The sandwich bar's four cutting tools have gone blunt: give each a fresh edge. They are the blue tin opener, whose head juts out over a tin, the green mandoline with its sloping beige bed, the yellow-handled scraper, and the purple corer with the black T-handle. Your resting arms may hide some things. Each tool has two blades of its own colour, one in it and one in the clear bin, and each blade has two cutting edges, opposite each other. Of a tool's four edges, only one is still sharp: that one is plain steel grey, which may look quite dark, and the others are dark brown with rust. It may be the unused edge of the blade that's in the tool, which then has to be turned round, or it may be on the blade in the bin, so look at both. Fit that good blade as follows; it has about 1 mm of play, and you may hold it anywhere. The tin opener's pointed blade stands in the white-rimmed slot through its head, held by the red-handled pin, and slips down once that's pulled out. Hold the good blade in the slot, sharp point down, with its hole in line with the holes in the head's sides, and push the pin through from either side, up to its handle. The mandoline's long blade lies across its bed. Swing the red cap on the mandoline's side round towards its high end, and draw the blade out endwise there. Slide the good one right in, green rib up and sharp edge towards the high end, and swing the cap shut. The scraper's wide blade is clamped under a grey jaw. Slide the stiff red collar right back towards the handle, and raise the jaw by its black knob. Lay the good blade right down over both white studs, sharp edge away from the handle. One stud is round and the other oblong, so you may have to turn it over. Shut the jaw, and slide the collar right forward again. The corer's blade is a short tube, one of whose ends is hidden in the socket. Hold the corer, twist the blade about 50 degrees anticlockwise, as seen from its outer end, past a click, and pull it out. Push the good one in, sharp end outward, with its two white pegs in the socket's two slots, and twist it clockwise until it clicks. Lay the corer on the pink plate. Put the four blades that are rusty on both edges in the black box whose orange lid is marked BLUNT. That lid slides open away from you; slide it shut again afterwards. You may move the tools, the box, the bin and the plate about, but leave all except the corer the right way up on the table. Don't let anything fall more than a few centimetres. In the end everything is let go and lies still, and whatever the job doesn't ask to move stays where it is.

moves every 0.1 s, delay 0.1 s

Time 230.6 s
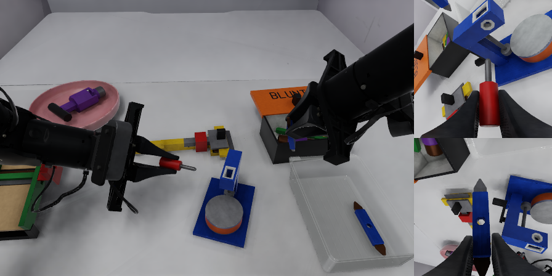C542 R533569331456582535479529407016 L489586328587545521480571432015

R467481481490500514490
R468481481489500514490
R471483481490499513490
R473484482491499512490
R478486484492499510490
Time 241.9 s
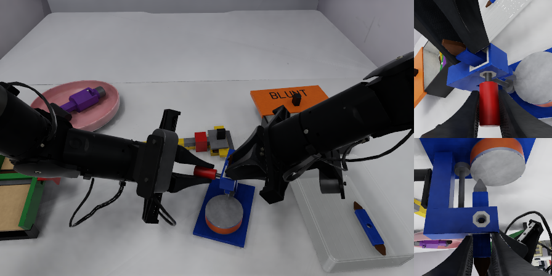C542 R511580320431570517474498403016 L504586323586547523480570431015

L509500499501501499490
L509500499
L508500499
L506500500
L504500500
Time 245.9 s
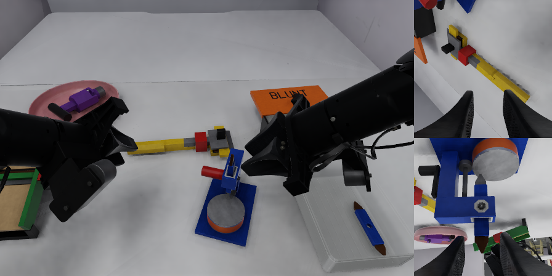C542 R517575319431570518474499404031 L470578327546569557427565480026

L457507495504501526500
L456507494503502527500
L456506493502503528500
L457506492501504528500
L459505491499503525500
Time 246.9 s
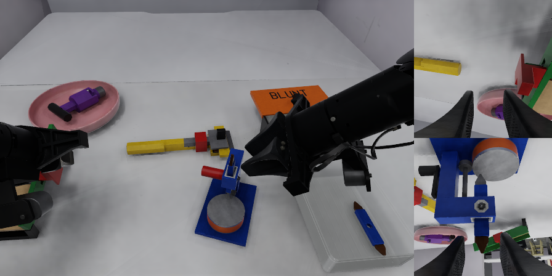C542 R517575319431570518474499404031 L446580323508581558402517491026

L483502494498500509500
L485502495498500509500
L485502495498500509500
L484503495497501510500
L484502496498501510500
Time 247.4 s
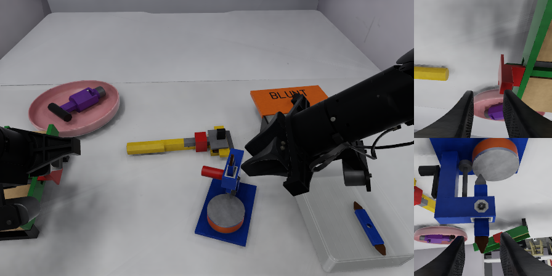C542 R517575319431570518474499404031 L442580322502583556401508492026

L487501497498501507500
L491500498499500505500
L493500498499500504500
L493500499500499503500
L493499499
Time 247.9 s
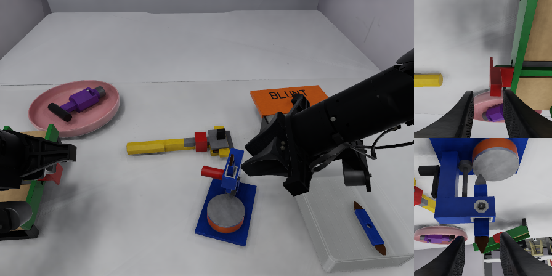C542 R517575319431570518474499404031 L440581321499583555400502494026

L494499499
L495500499
L496500499
L498500499
hold
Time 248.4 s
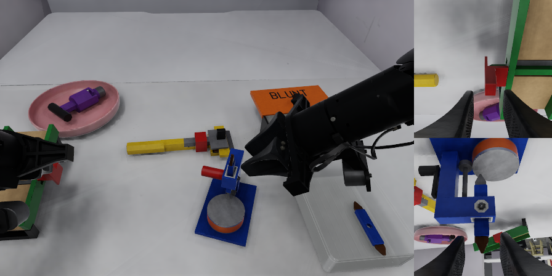C542 R517575319431570518474499404031 L439581321496583555400500493026

hold
hold
hold
L499506502
L498510506
L498515509
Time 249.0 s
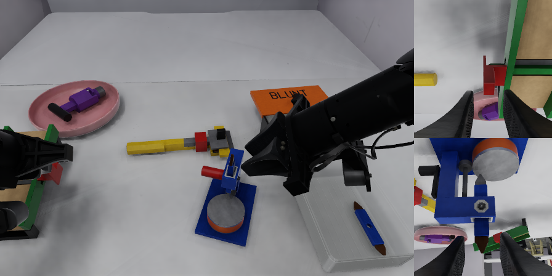C542 R517575319431570518474499404031 L438581321496583556400500492026

L499518510
L501518510
L502518510
L502515507
L503512505
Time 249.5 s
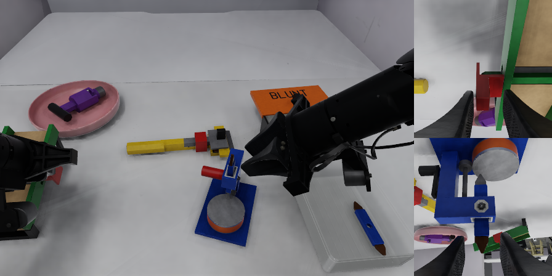C542 R517575319431570518474499404031 L437587325494583556400499492026

L503507503
L503505501
L503504500
L503504500
L503504500
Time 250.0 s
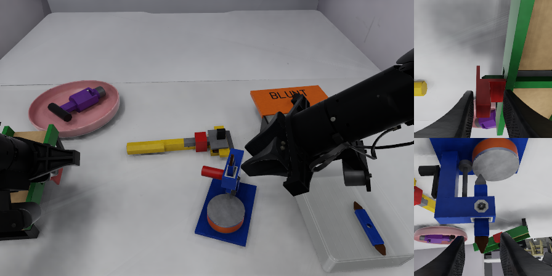C542 R517575319431570518474499404031 L437588326495583556400499492026

L503504500
L502503500499501500482
L501501501500500500482
L501500501500500501492
hold
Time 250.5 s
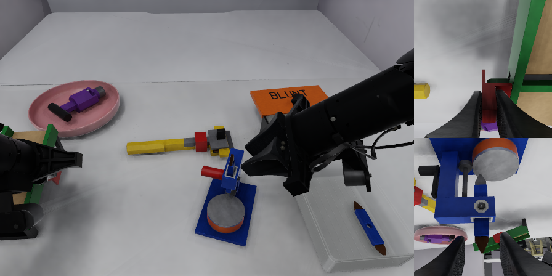C542 R517575319431570518474499404031 L437589326496583555400500493012

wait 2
L500500501500500500504
hold
L501500501500496499500
L503500502500492498500
L503499503500486496500
L503499503500481494500
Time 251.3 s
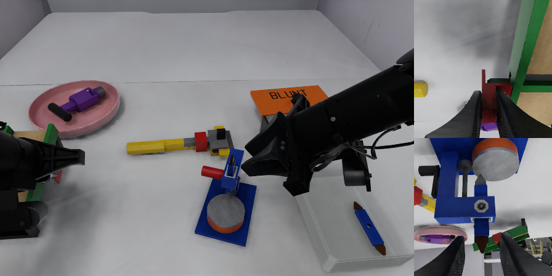C542 R517575319431570518474499404031 L438589327494583555401500488012

L502499503500478494500
L501499504500475493500
L501498504501474492500
L500498504501474492500
L499499503500474492500
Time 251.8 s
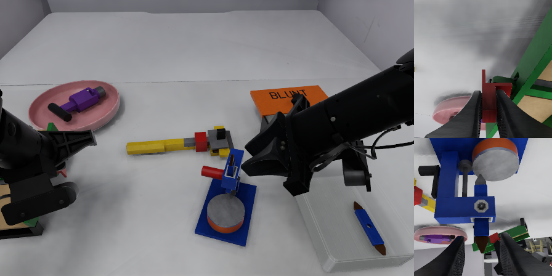C542 R517575319431570518474499404031 L440588329484584553408507461012

L499498503500473492500
L498498503500473492500
L498499503500473492500
L496499503501473493500
L495499503501473493500
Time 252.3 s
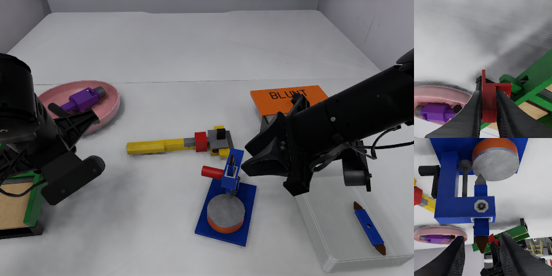C542 R517575319431570518474499404031 L440588332475585546428515432012

L494499503501473492500
L495499502500472492500
L495499502500472492500
L494498503501472492500
L493499502501472492500
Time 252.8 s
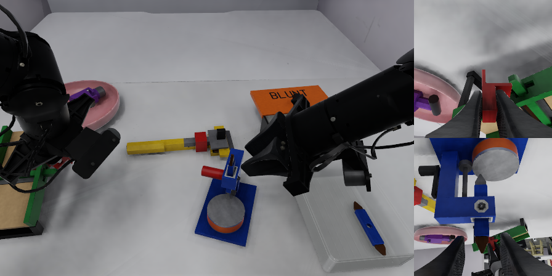C542 R517575319431570518474499404031 L440587335467587537455520413012

L492499502501472492500
L492499502501472492500
L492499501501472492500
L492499500501472492500
L492499500501473492500
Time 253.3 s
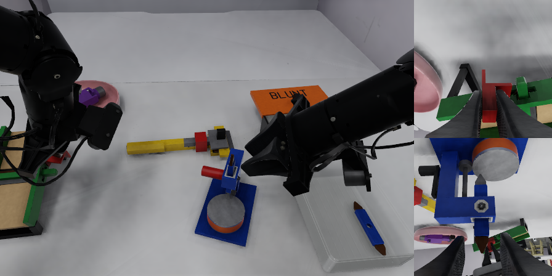C542 R517575319431570518474499404031 L439586337464590527488524404012

L493500500501476493500
L493500500500480494500
L495500499500486496500
L496500498500491498500
L497501497500495499500
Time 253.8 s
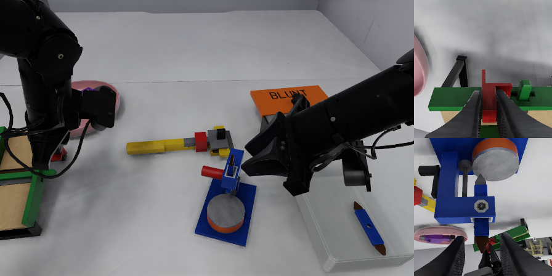C542 R517575319431570518474499404031 L437586338465592519512524404012

L497501497500496499500
L497501497500496499500
L497501497500496499500
L497501497500496499500
L498500498501497499500
L499501498500498499514
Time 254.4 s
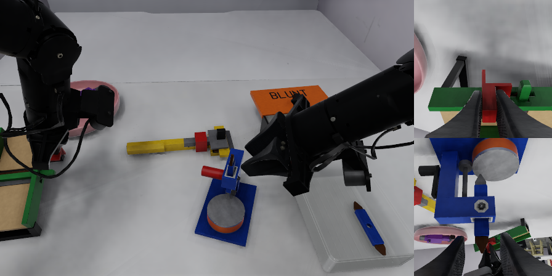C542 R517575319431570518474499404031 L436586338464592518515524404012

L500500498500499499514
L501500499500501500509
L501498502
L500497503
L500497503
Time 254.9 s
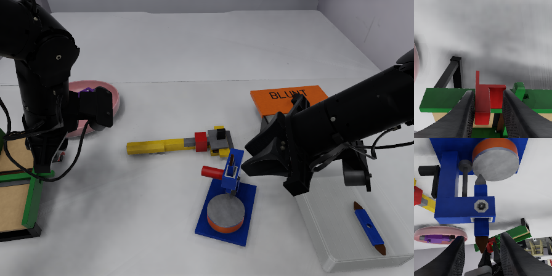C542 R517575319431570518474499404031 L436587336465592516520523405025

L503491501
L507485499
L509480498
L510477497
L508483498
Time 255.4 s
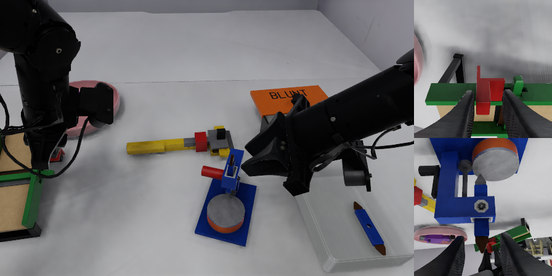C542 R517575319431570518474499404031 L437584336464592517517524404025

L506490499
L504495500
L504496501
L504496501
L504496501
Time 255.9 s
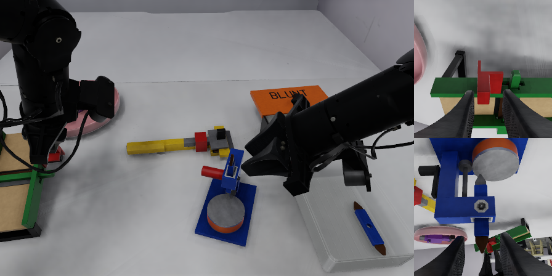C542 R517575319431570518474499404031 L438581336464592517517524404025

L503497500
L502498500
hold
hold
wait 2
R504502500502498497487 L498496497501501496493
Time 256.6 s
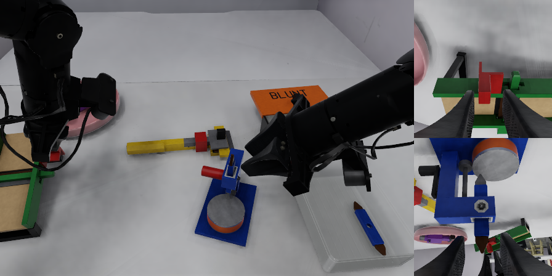C542 R517575319431570518474499404031 L439580336465592517517524405025

R508504500505497494487 L496491494501502493493
R516508501508495489493 L495492489502504488500
R523511503510494485500 L495496486502505485500
R528515505512493482500 L496506484503505484500
R531517506512493480500 L497514484503506484500
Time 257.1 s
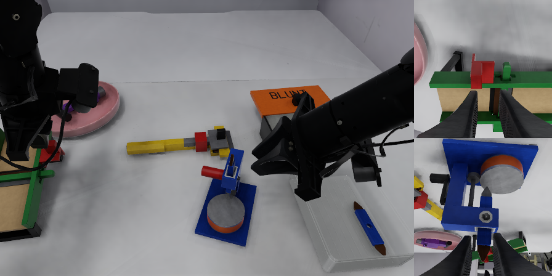C542 R521576319438576520481510402018 L438576331477595520516524404019

R532517508512492480500 L497520487503505486500
R533516509513492480500 L498522490502504487500
R533513511513491480500 L499516495502502492500
R532511512514491480500 L499509499502501496500
R531508514514490481500 L499504501
